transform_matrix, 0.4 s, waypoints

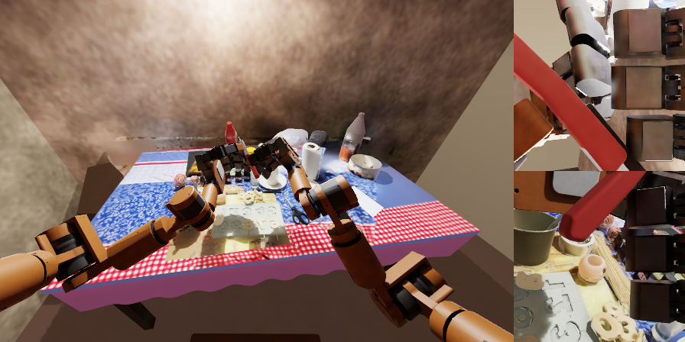R 627 17 287, -14 85 -51, -62 33 71, 35, tips -134 -56 128, -133 -95 129, -112 -123 126, -89 -148 113. L 668 47 327, -4 -93 36, 69 -28 -67, 16, tips -133 66 123, -122 94 116, -89 111 114, -65 134 105. Base. Camera 82 -1 637, 82 0 -57, 0 -100 1
right matrix: -0.773 -0.620 -0.138 0.627 -0.413 0.325 0.851 0.017 -0.482 0.714 -0.507 0.287; gripper: 0.035; thumb: -0.134 -0.056 0.128; index: -0.133 -0.095 0.129; middle: -0.112 -0.123 0.126; ring: -0.089 -0.148 0.113
left matrix: -0.726 0.686 -0.035 0.668 -0.223 -0.284 -0.933 0.047 -0.650 -0.670 0.359 0.327; gripper: 0.016; thumb: -0.133 0.066 0.123; index: -0.122 0.094 0.116; middle: -0.089 0.111 0.114; ring: -0.065 0.134 0.105
base: 0.000 0.000 0.000

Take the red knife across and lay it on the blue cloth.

right matrix: -0.772 -0.621 -0.138 0.628 -0.413 0.324 0.851 0.012 -0.484 0.713 -0.507 0.291; gripper: 0.033; thumb: -0.134 -0.057 0.127; middle: -0.111 -0.122 0.126; ring: -0.088 -0.147 0.112
left matrix: -0.726 0.687 -0.038 0.668 -0.222 -0.286 -0.932 0.047 -0.651 -0.669 0.360 0.327; gripper: 0.015; index: -0.123 0.094 0.117; middle: -0.089 0.110 0.114; ring: -0.065 0.133 0.105
